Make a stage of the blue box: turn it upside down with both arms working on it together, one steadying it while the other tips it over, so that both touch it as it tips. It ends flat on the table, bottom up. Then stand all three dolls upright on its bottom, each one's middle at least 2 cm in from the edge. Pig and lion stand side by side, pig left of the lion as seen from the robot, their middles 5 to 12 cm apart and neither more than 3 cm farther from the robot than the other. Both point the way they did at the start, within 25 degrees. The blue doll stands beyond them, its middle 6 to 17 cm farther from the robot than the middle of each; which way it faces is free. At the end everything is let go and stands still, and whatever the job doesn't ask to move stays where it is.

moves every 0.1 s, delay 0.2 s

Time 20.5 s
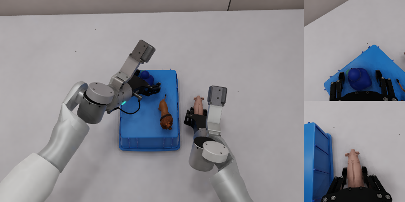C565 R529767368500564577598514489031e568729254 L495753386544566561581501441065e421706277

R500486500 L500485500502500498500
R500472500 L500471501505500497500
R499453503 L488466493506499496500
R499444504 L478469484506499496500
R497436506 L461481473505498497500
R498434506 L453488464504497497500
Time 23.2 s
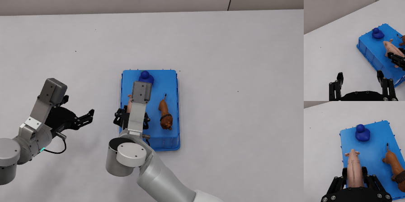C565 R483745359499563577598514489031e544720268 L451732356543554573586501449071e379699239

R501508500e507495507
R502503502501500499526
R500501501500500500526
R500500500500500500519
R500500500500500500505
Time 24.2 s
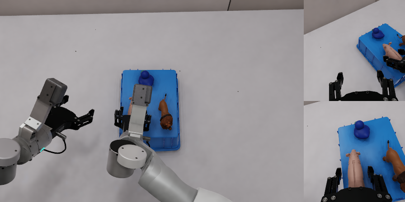C565 R483749359500564577598514489056e547719270 L451732356543554573586501449071e379699239

R501489498502501500500
R502479495504501500500
R502470492506500500500
R503467490507500500500
R501472479508500500500
R500477468510501499500
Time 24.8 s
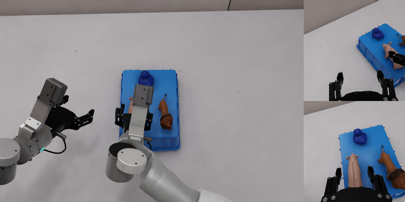C565 R485739357502558581598514488056e547720269 L451732356543554573586501449071e379699239

R497490465505501501517
R497494472503500502517
R499496486502500501510
R498501494
R498501498
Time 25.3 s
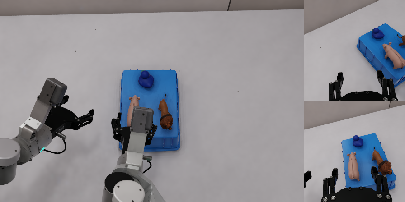C565 R485729346504546589598513488071e543729255 L451732356543554573586501449071e379699239

hold
hold
hold
hold
hold
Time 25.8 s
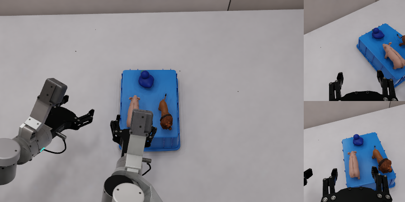C565 R485729345504546589598514489072e542729254 L451732356543554573586501449071e379699239

hold
hold
hold
hold
hold
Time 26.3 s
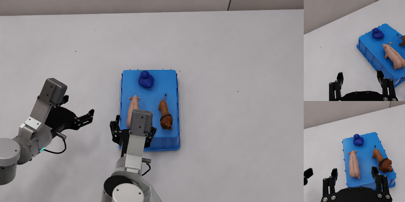C565 R485729345504546589598514489072e542729254 L451732356543554573586501449071e379699239

hold
hold
hold
hold
hold
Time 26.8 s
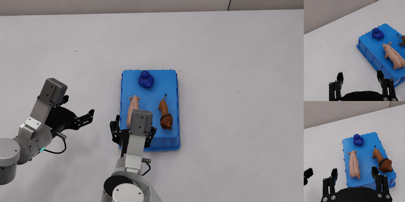C565 R485729345504546589598514489072e542729254 L451732356543554573586501449071e379699239

done
